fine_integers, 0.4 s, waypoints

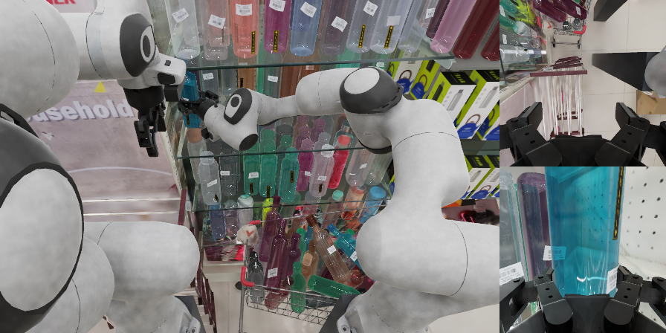R 719 252 128, 76 65 -1, -65 76 1, 61. L 316 252 280, -7 -1 -100, -100 0 7, 85. Camera -215 48 768, 68 -1 -74, -1 -100 0
71921,25236,12754,-5488,15117,5526,6104,31639,25211,28040,21777,-21845,-624,8497

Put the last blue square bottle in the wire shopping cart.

61890,13231,14406,-5999,15308,5774,2175,31637,25213,28038,21777,-21844,-625,8500
